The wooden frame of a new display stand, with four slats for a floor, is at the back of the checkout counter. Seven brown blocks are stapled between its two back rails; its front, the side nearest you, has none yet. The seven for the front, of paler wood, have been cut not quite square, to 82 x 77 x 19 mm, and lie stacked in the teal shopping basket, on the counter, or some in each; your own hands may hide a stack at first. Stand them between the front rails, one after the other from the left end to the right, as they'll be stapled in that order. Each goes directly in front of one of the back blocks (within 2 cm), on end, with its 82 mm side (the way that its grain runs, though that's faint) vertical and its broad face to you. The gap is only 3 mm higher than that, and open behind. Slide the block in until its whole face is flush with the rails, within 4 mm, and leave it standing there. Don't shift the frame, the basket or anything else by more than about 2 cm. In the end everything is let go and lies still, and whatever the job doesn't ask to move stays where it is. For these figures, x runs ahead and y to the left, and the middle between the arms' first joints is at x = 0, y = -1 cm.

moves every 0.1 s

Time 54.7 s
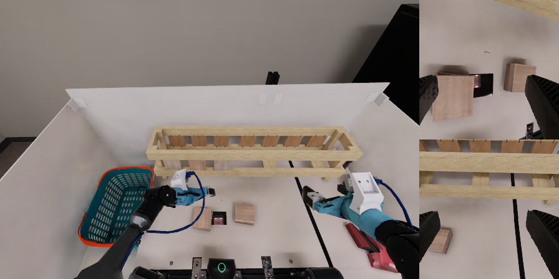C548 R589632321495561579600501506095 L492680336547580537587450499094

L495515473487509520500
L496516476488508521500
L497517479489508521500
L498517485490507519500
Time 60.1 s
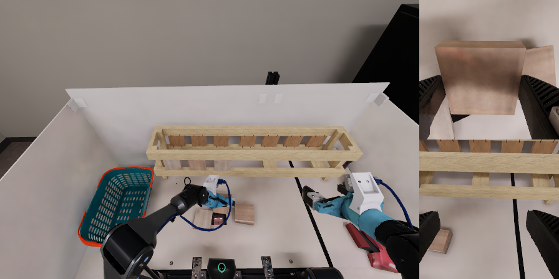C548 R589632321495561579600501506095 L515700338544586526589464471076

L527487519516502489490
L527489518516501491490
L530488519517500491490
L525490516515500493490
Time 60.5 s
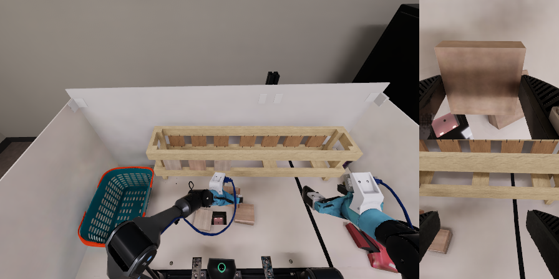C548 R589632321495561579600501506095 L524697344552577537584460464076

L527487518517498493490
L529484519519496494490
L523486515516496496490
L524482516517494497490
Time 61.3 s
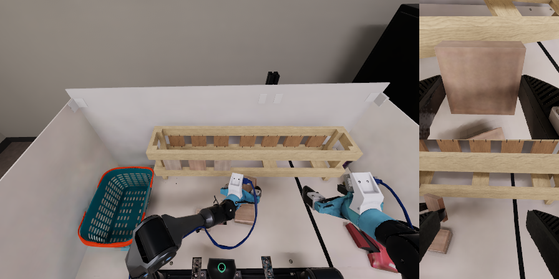C548 R589632321495561579600501506095 L543690354550553568586470459076

L515472515522486507490
L508475512521485510490
L505478510519485511490
L501480506518485513490
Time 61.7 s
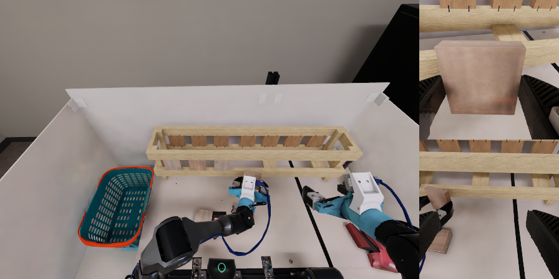C548 R589632321495561579600501506095 L548684358531540586595490470076

L499480504517484513490
L498482504515484513490
L497484505513484512490
L497487511509487506490
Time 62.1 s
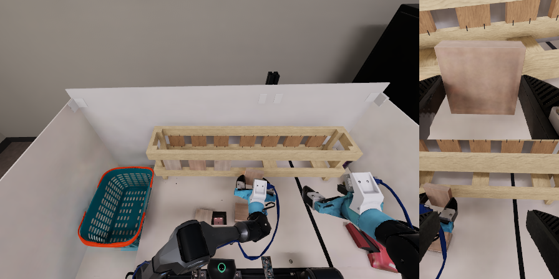C548 R589632321495561579600501506095 L548682360513531594598507484076

L498489514506491501490
L499490515504494498490
L499490515503496498490
L498490514503497498490
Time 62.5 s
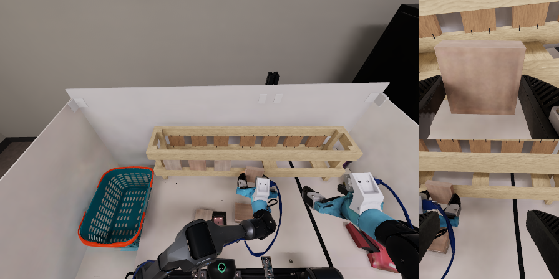C548 R589632321495561579600501506095 L549682363506528596599509491076

L498490511503497498490
L498490510503498498490
L499490510503498498490
L499490511503498498490
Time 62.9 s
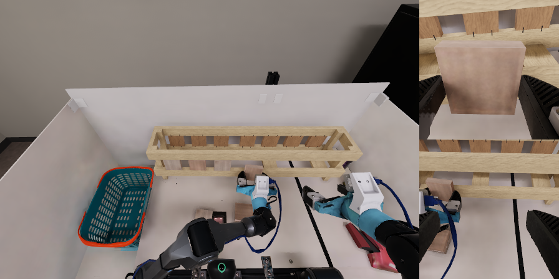C548 R589632321495561579600501506095 L549682366504527596600508494076

L499490510503498498490
L499490507503498499490
L499489504
L499489503
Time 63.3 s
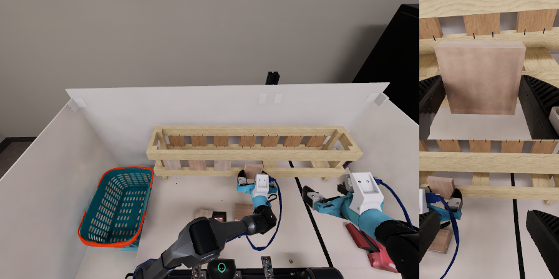C548 R589632321495561579600501506095 L549682368503526596600507495076

L498490503
L498490502
L498491502
L499492502
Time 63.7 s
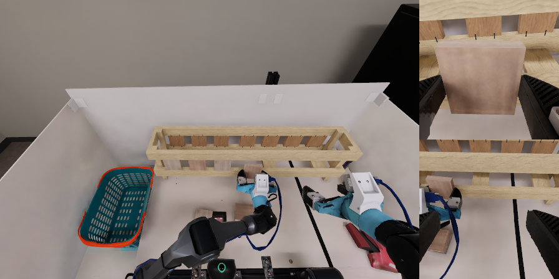C548 R589632321495561579600501506095 L548681368502526597600507496076

L500493502
L501494501
L501495500
L500496500
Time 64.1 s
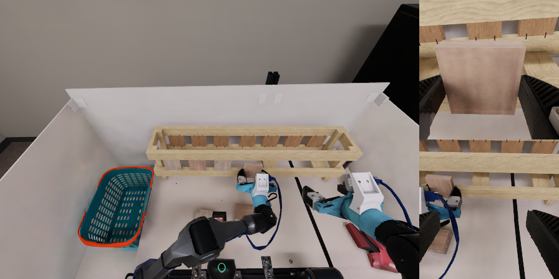C548 R589632321495561579600501506095 L548680368502525597600507496076

L500497500
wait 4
L500500501500500499490
L499500502
L500497503500500498490
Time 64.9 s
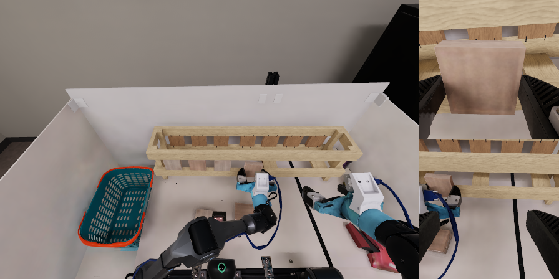C548 R589632321495561579600501506095 L548679368502524597600506496076

L500494503500500497490
L501495502
L503494501500500497490
L504493501500500496490
